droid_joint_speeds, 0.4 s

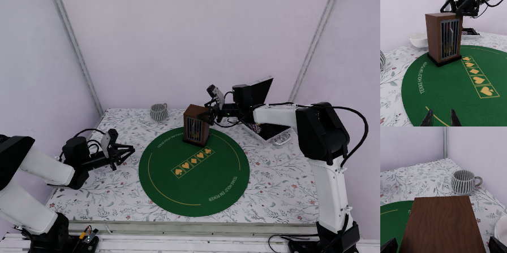R joints 25 125 94 9 -41 -13, 495 -43 186, 35 89 -29, 93 -37 -2, 95. L joints -5 89 16 59 49 10, 313 249 123, 57 -80 -15, -81 -58 0, 18. Camera -167 -1 655, 76 2 -65, 2 -100 0

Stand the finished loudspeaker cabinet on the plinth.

[-0.23, -0.27, -0.23, -0.14, -0.19, -0.14, 0.00, 0.00, 0.00, 0.00, 0.00, 0.00, 0.00, 0.81]
